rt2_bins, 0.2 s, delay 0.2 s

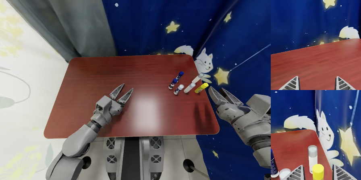R 315 -418 157, 87 -17 -47, -20 -98 0, 40. L 369 20 88, 83 -50 -25, -52 -86 1, 51. Base. Camera 128 -35 563, 43 2 -90, -1 -100 -2

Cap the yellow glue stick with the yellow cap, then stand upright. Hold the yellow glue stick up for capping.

1 128 128 128 128 128 128 168 128 128 128 128 128 128 144 128 128 128
